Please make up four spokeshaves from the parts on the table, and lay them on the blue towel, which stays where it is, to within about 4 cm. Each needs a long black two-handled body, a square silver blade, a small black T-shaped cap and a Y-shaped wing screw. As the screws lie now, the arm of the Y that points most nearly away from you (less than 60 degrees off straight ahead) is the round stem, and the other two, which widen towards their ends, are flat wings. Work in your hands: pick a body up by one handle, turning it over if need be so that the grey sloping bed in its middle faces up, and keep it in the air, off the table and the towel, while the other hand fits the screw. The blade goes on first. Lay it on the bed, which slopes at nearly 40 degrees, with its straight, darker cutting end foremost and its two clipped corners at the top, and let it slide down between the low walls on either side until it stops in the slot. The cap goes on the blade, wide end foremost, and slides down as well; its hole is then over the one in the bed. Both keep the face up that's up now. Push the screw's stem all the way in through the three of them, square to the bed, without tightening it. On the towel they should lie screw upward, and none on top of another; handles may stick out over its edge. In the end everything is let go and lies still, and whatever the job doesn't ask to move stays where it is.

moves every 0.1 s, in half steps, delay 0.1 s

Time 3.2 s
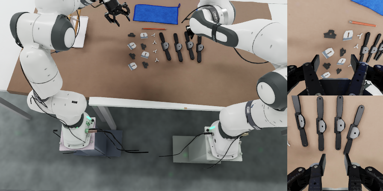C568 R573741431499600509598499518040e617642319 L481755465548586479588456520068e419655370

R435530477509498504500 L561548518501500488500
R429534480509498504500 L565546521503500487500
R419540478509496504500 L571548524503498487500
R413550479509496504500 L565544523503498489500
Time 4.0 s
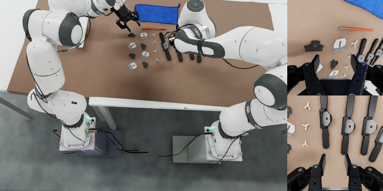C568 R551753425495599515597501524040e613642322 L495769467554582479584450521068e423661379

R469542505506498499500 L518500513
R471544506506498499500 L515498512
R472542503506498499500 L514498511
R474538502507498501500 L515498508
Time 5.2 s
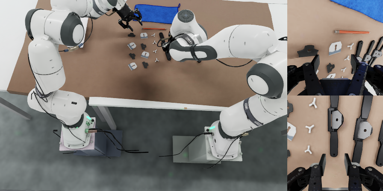C568 R545764426495598517596500526040e610643331 L497769469556581480583448520068e424662381

R495508503
R495504503
R495504503
R495504503
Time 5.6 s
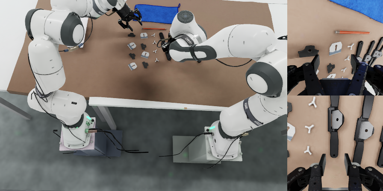C568 R545765426495598517596500526040e610644332 L497769469556581480583448520068e424662381

R496504500
R497504499
hold
hold
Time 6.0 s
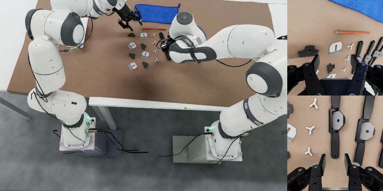C568 R544766426495598519597500526040e610644332 L497769469556581480583448520068e424662381

hold
hold
R501518506 L509500495505500513500
R501536511500502500500 L517500494509500527500
R497552513 L521500494515500542500
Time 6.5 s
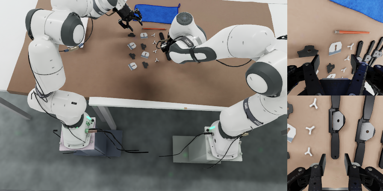C568 R544766426495598519597500526040e609644333 L498769469554582481584449519068e425662380

R496562513 L523496493517498550500
R496552513 L520492494518498554500
R497540511 L512492496520498553500
R499526512 L504498500520498553500
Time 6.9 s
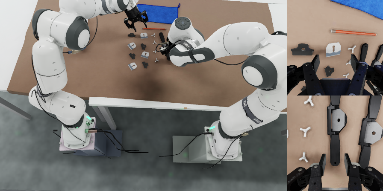C568 R544776427495598519597500525040e608646340 L504770467532594487594470515068e432662377

R499518512 L504502503519496551500
R500508513 L502512504520496548500
R502502513 L502522504517498547500
R502500513 L496536506511498535500
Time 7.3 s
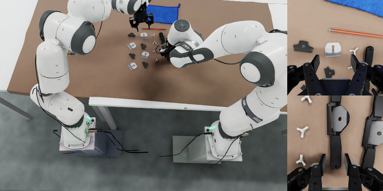C568 R543778427495598519597500526040e607646342 L506770466512599496598488513068e437662375

R502498513 L493544513507498523500
R502498513 L487546518505496513500
R502498513 L483536520503496510500
R499498512 L485528519505496509500
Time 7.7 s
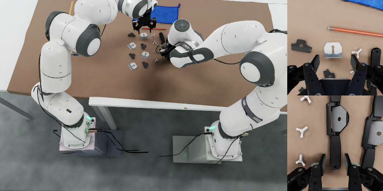C568 R544778427495598519597500525040e607646342 L507775465503600497599497512068e441664375

R497498508 L491524518506496508500
R496500505 L492522515506498508500
L492524515507498505500
L492526515507498505500
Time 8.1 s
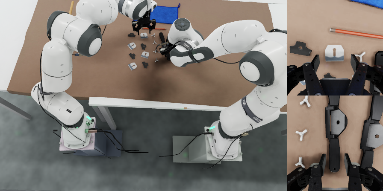C568 R544778429495598519597500525040e607647343 L507778465503600497599498513068e442666377

L491526513505498506500
L490520512505498506500
L490514512505498506500
R501498497 L490510512505498506500
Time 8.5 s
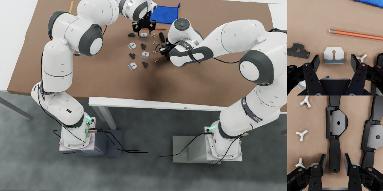C568 R543778429495598519597501525040e607647343 L507780466503600497599498513068e442666377

L490508512505498506500
L490506512505498506500
L492506511505498506500
L496506506
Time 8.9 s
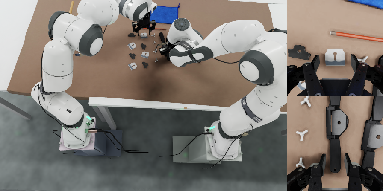C568 R543778429495598519597500525040e607647343 L506781466501600499599499513068e442667378

L499504503
hold
hold
hold
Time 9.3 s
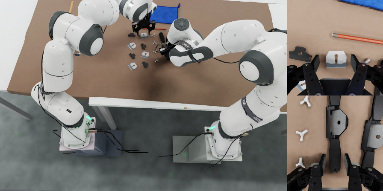C568 R543778429495598519597500525040e607647343 L506781467499600500599501514068e443667378

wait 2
R502502499 L498502501
R502504499 L498504501
R502508499 L500508500
R501510497 L500510500
R501514497 L500512500
R501516497 L500514500
R501520497 L498514501
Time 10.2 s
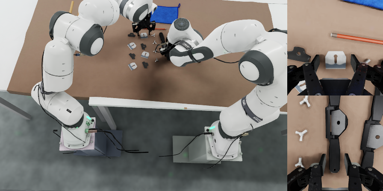C568 R544778429495598519597500526040e607647344 L506783467499600500599501514068e443667378

R499522498 L498512501
R498522496 L498512501
R496522497 L497514499
R495520498 L497516499
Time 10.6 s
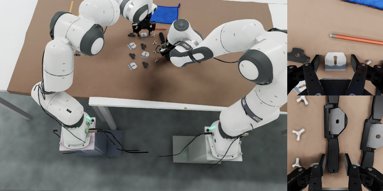C568 R544780428496598518597499526040e607647344 L506783467500600500599500514068e443668378

R494520501 L497520499
R500500500500500500500 L500500500
R500500500
hold
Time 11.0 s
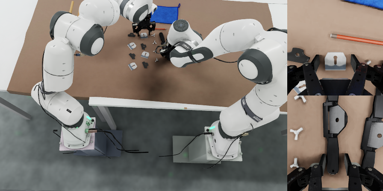C568 R545781428497598518597498526040e607647345 L506783467500600500599500514068e443668378

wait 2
R500502500
R500506500
R500510500
R500512500
R500516500
R500520500
R499522498
R497522499
R497526499
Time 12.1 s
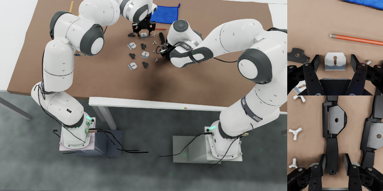C568 R545781428497598518596498526040e607648345 L506783467500600500599500514068e443668379

R497530499
R497530499
R496530497
R500500500500500500500
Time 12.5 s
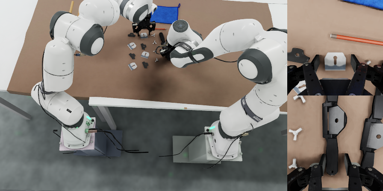C568 R545781429498598519596497526040e607648345 L506783467500600500599500514068e443668379

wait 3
R496500502
R492498502499502503500 L497498499
R488498504 L497496499
R484498504498504505500 L496496500
R485500501498504505500 L497496499
R488502499498504505500 L497496499
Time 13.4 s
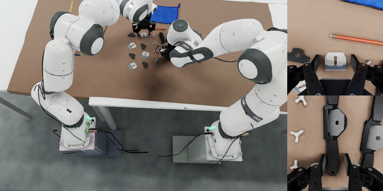C568 R544780430497598519596498526040e607648345 L506783467500600500599500514068e443668379

R489504497497504504500 L497496499
R489504497497504504500 L497496499
R489504497497502504500 L497496499
R489504497497502504500 L499496498
R489504497 L499496498
R490504498
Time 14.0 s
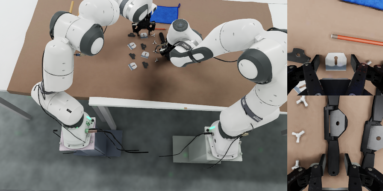C568 R544780429497598519597498525040e607648345 L506783467500600500599500514068e443668379

R493504499
R496504500
R498504501
hold
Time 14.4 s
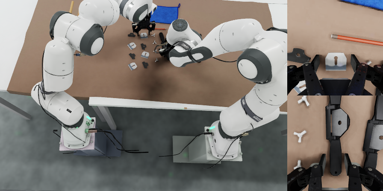C568 R543780429496598518597499525040e606648345 L506783467500600500599500514068e443668379

hold
hold
hold
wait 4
R503500501500500500500
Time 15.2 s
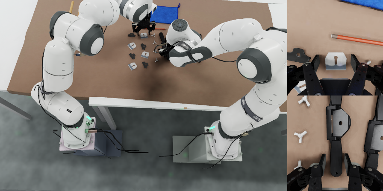C568 R543780429496598518597500525040e606648346 L506783467500600500599500514068e443668379

R503500501501502502500
hold
hold
R503500496500502500460
R502502495498502501460
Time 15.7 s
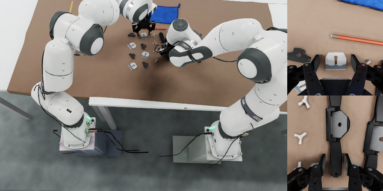C568 R543780430495598519597500524040e606648346 L506783467500600500599500514068e443668379

R500502496498502501461
R503502496500500500476
R503502496499500498476
R503502496499500498476
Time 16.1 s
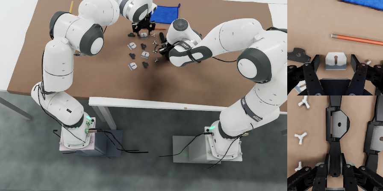C568 R543780430495598518597501524024e606648346 L506783467499600500599501514068e443668378

R503502496
R503502496
R503502496
R503502496
R503502496
R503502496
R503502496
R503502496
R503500496
R503500496
R503500496
R503500496
R503500496
R503500496
R503488496 L501500502500500500460
R503474496 L501500502500500500460
R503444496499498498490 L501500502500500500460
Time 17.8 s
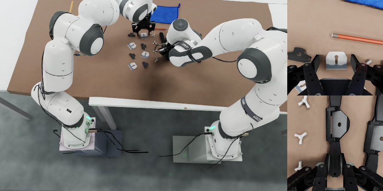C568 R543780429495598518597500524024e607648345 L506783467500600500599501514059e443667378

R503414501 L500504500500500500460
R502414508 L500506500500500500460
R505396513508484503490 L500506500500500500460
R510386511510472502490 L500506500500500500460
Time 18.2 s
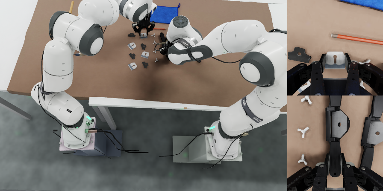C568 R543774427497599515597499526024e608646340 L506782467500600500599500514044e442667378

R512400510510474502490 L500506500
R526398502510468502490 L500506500
R539400493510460502490 L500506500
R557406484512454501490 L500506500
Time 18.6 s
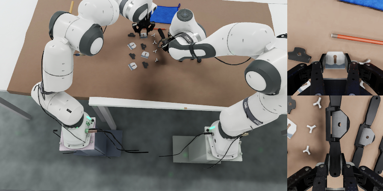C568 R545764427494599516592499540024e610644333 L506782467500600500599500514044e442667378

R572412479513450500490 L500506500
R582424472514450502490 L500506500
R583434464513450503490 L500506500
R583442460513450503490 L500506500
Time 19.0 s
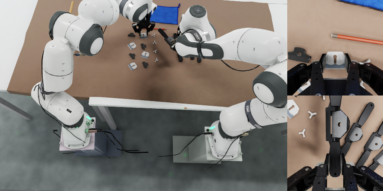C568 R557756424491598516576496565024e615642320 L506782467500600500599500514044e442667378

R577446458513450503490 L500506500
R552452469512464505490 L500506500
R542454472510470506490 L500506500
R535456476508474507490 L500506500
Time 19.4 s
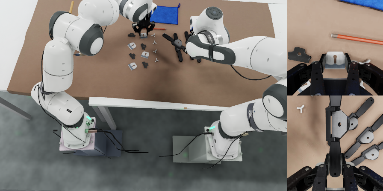C568 R567753420489598516561494579024e620642311 L506782467500600500599500514044e442667378

R534458478508476507490 L500506500
R528460481508478507490 L500506500
R521460485508482507490 L500506500
R513462486508486507490 L500506500
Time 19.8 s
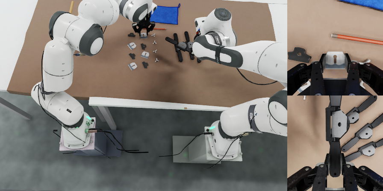C568 R573752417488598515551493586024e623642305 L506782467500600500599500514044e442667378

R510462488506488508490 L500506500
R509464491506490508490 L500506500
R509464491506490508490 L500506500
R510464493507492510490 L500506500
